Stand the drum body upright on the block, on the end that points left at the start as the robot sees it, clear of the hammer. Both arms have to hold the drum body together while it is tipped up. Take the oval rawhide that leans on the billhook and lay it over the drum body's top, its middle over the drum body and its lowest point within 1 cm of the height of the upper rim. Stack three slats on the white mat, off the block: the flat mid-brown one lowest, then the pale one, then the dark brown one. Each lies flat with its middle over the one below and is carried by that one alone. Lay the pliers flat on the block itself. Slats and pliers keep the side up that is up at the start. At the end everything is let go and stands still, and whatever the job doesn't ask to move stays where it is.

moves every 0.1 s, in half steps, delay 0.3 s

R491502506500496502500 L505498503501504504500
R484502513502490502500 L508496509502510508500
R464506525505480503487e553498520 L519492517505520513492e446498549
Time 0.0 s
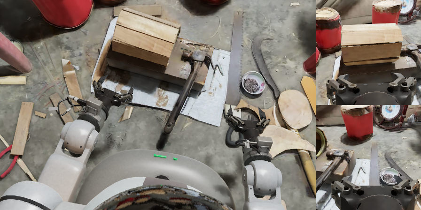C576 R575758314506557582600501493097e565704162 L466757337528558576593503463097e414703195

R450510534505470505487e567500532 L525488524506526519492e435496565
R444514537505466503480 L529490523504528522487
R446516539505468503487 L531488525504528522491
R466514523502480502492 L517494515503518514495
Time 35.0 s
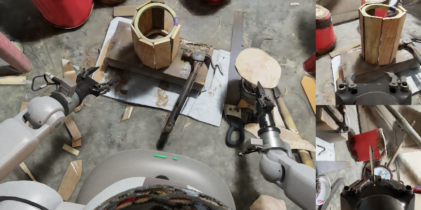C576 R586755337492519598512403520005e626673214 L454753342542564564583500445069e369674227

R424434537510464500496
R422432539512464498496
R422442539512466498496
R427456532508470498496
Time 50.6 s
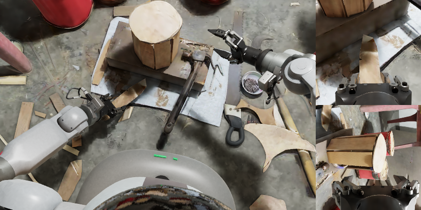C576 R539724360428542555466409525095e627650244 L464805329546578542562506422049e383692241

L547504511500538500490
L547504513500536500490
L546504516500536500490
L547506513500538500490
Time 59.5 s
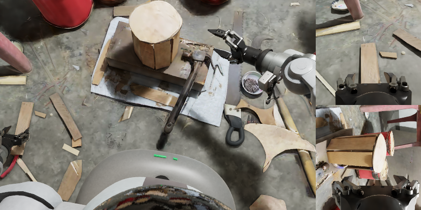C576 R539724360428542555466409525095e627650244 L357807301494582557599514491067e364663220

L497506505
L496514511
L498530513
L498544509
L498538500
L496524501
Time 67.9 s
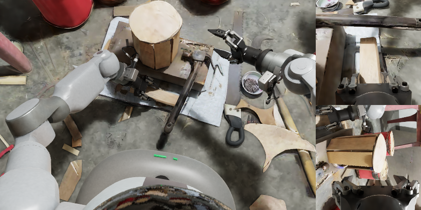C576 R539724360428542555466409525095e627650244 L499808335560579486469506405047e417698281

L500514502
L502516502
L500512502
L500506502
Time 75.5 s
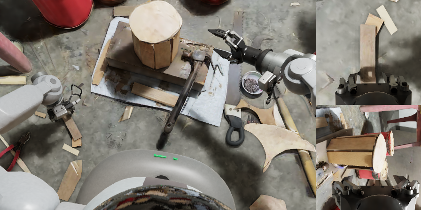C576 R539724360428542555466409525095e627650244 L401816313492599490417488446059e378675267

L505500503500500500465
L505500503500500498465
L502500502500500500465
L502490502
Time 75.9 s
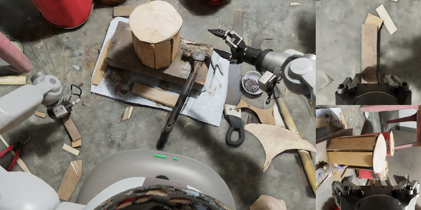C576 R539724360428542555466409525095e627650244 L401817313492599489417487446036e378675267

L502480502
L500460502
L497442505
L501450506
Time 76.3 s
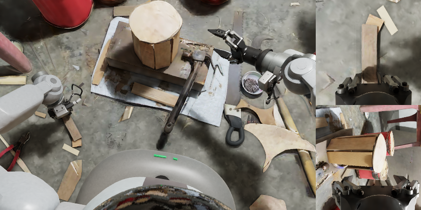C576 R539724360428542555466409525095e627650244 L401816313492599489417487446036e377675267

L503466506
L504484501
L499492504
L498496502
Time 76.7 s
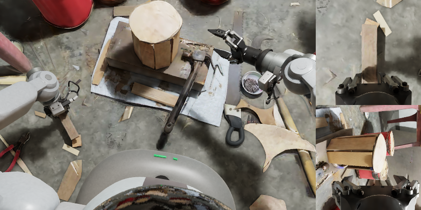C576 R539724360428542555466409525095e627650244 L401807313492599489417487446036e374669266

L498496502
L498498502
L496498503
L496498503
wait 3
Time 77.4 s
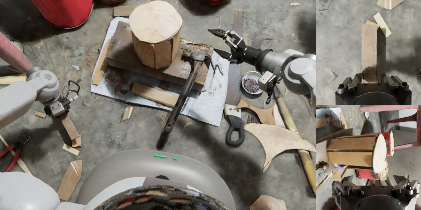C576 R539724360428542555466409525095e627650244 L401806313492599489416488446036e373668266

L511498504
L523498506
L551496513502498498490
L572494515502496498490
L562494515
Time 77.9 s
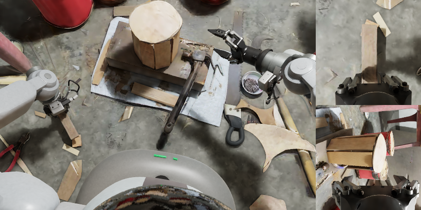C576 R539724360428542555466409525095e627650244 L401805313491599489417487446036e374669266

L562494515500498498490
L564494514
L579492519502498498490
L553494512
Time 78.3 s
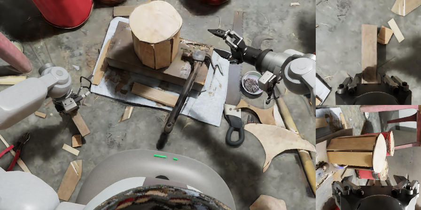C576 R539724360428542555466409525095e627650244 L413804316492599489418487444036e377672268

L553496512502498498490
L562496515500494498490
L581494517
L550494515502498500490
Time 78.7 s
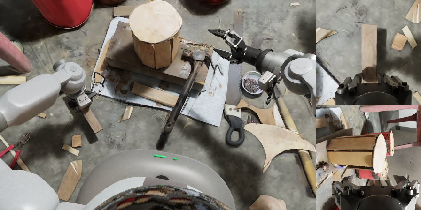C576 R539724360428542555466409525095e627650244 L424803319493599490419488443036e381677271

L547496511502494500490
L560496513502492500490
L579496519502492498490
L551498513
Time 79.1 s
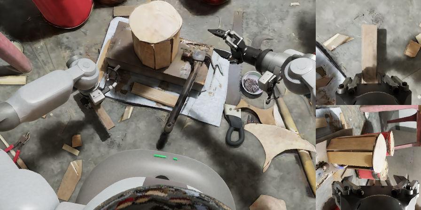C576 R539724360428542555466409525095e627650244 L436802322494599490421489440036e387681275

L549500513502492500490
L558500513502488500490
L579498517504488497490
L549500513502492500490
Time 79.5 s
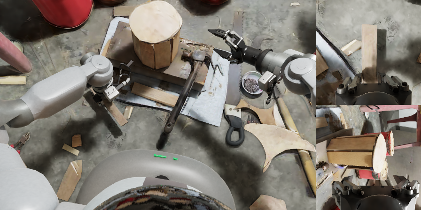C576 R539724360428542555466409525095e627650244 L448801324495599490424490435036e393685278

L547502511502490500490
L556504516504482499490e537508521
L575502518504482497490e546510526
L547502511502490500490
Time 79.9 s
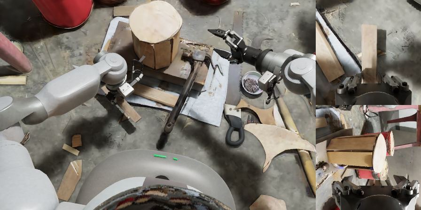C576 R539724360428542555466409525095e627650244 L460801327496600491430491429036e401689281

L546506507502486500490
L557508511504478501490
L576506516506476499490
L547504511504486499490
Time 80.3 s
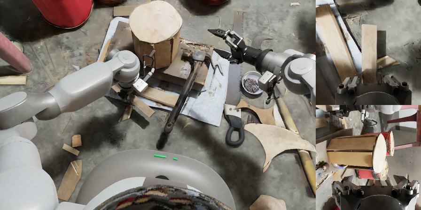C576 R539724360428542555466409525095e627650244 L472801330498600493439494421036e408691284

L541504512504486499490e531502514
L554506516504480499490e543506514
L566506514504482499490
L544506508502486500490
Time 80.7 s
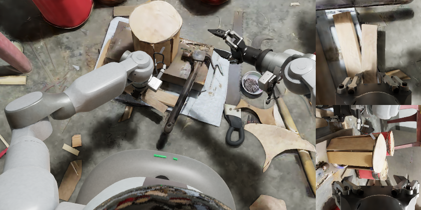C576 R539724360428542555466409525095e627650244 L483802333499600496451496413036e417694285

L528514509502488500490
L524520510504490499490
L523520504502492500490
L516520499
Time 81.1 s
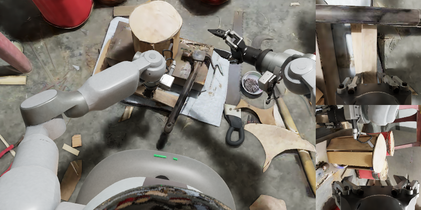C576 R539724360428542555466409525095e627650244 L493803335500600498461498408036e425696287

L512518500500496500490
L508512498
L504512497
L501516496
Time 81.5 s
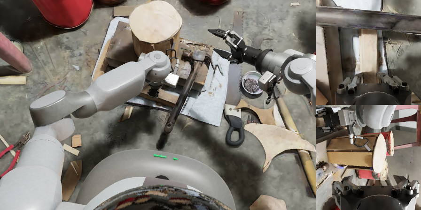C576 R539724360428542555466409525095e627650244 L498806337500600500466500406036e430697287

L501518494e513514485
L501516494e511514484
L504512491
L501508496
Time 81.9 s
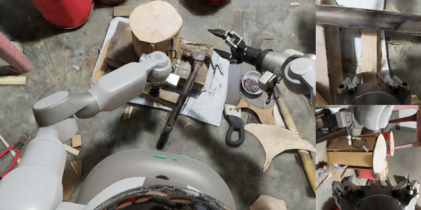C576 R539724360428542555466409525095e627650244 L498808338500600500467500406036e432698286

L502504498500500500516
L501504496500500500516
L503504495500500500514
L503504495500500500505
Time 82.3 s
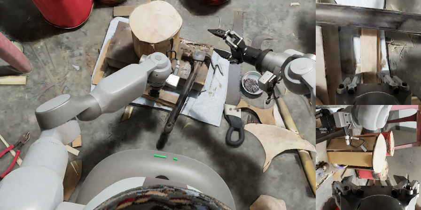C576 R539724360428542555466409525095e627650244 L498810337501600500467500406036e433700285

hold
hold
hold
hold
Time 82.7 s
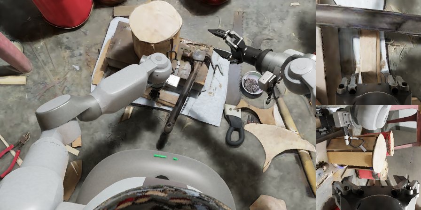C576 R539724360428542555466409525095e627650244 L498810337501600500467500406050e433700284

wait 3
L500488500
L500476500
L483454497500498498500
L466440494502496498500
L451462489501492496500
L445492478498492492500
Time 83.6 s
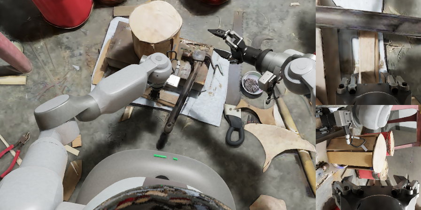C576 R539724360428542555466409525095e627650244 L498807336500600499468499405050e431699284

L432506476499490494500
L455502486499492496500e461508465
L460500485499492494500e465508464
L448502484498490492500
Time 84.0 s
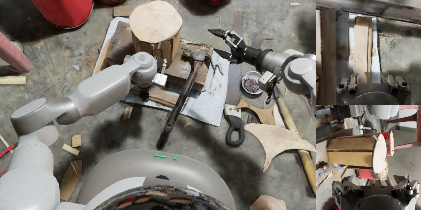C576 R539724360428542555466409525095e627650244 L486802333503600500474500403050e417698280

L427506481499490494500
L455502486499494496500
L459500486499494496500
L448500484499490494500e463500454
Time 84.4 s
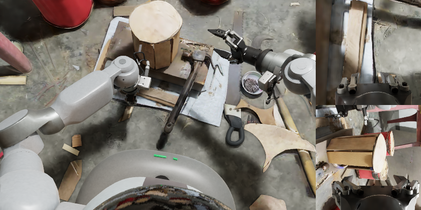C576 R539724360428542555466409525095e627650244 L475803330507600499481501402050e408699273

L425506482499488496500e455498446
L455504486499492496500
L455500488499494496500
L446500484501492494500
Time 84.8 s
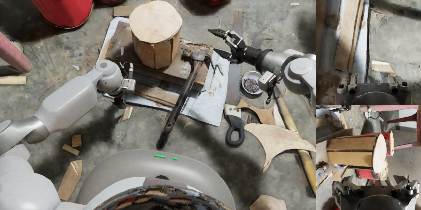C576 R539724360428542555466409525095e627650244 L464804327510599499487500401050e399698265

L425506480499488494500
L454504484499492496500
L455502488501492496500e479494465
L448502484500490492500e473490456
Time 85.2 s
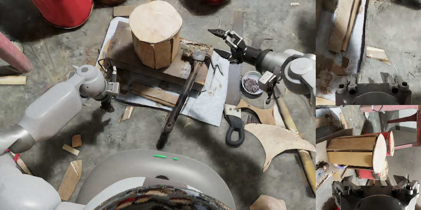C576 R539724360428542555466409525095e627650244 L452805324514599500494500400050e392696258

L426506478499486494500
L451502489500490498500
L452502485499490496500
L444500482500488492500
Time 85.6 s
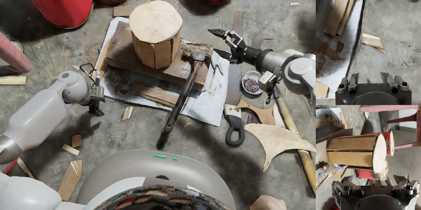C576 R539724360428542555466409525095e627650244 L442806320518598501502500400050e386693250

L422504476501486494500
L450502485501490496500
L452502483501490496500
L446500482502486491500
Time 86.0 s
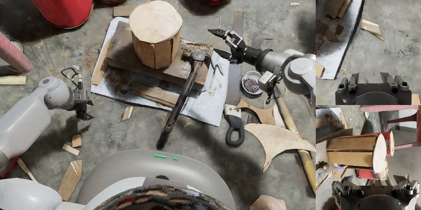C576 R539724360428542555466409525095e627650244 L430807317522597503510500401050e381689244

L426504476501482494500
L450504483501488496500
L452502483501488496500
L443500480502484491500
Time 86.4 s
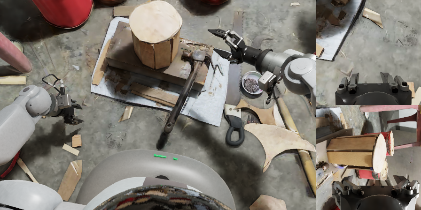C576 R539724360428542555466409525095e627650244 L419807313527596506520501402050e376685237

L424502474503482493500
L448502482501488496500
L451502481501486494500
L445498480504482491500
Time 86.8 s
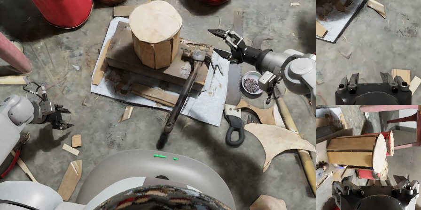C576 R539724360428542555466409525095e627650244 L409808309531595511530501405050e373681231

L426504467503478493500
L453502478503486495500
L455500480503486493500
L449498477506480489500
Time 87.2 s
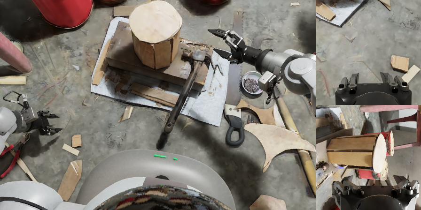C576 R539724360428542555466409525095e627650244 L397808304534593516541501409050e371678225

L431504469504476491500
L434504466504476491500
L433500470506476489500
L437500467504476489500
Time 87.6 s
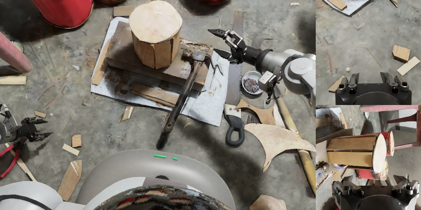C576 R539724360428542555466409525095e627650244 L387808300537590524553501415050e371676219

L435502468502476491500
L435500470504476491500
L437500469504478491500
L463502479503488495500
